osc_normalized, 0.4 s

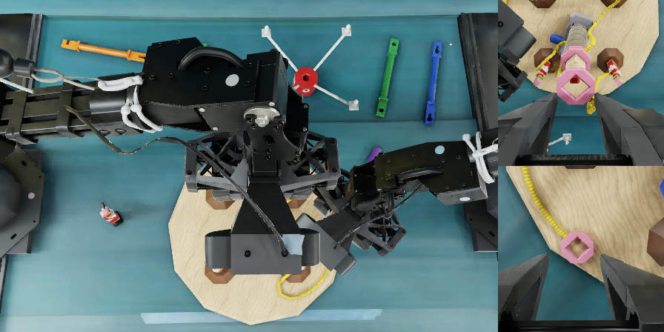R -51 -141 54, -14 12 -98, 70 71 -1, 41. L -46 -5 276, -15 0 -99, -1 100 1, 29. Camera -160 12 775, 28 -1 -96, 0 -100 1

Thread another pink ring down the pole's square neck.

[0.000, 0.000, 0.000, 0.000, 0.000, 0.000, -0.20, -0.006, 0.001, -0.015, 0.008, 0.004, 0.005, 0.47]
